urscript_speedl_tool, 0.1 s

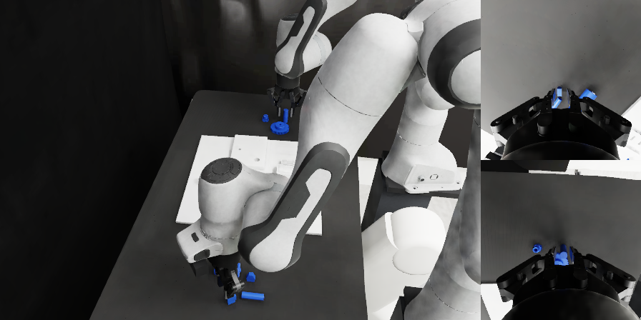R 155 836 1260, 0 100 0, 99 0 -11, 32. L -31 817 555, 0 100 -1, -44 1 90, 27. Camera 880, 0 64 77, 100 0 0

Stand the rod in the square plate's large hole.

speedl(in_tool([0.000, 0.000, 0.000, 0.00, 0.00, 0.00]), a=5) # right
rq_move(160) # right
speedl(in_tool([0.000, 0.000, 0.000, 0.00, 0.00, 0.00]), a=5) # left
rq_move(174) # left
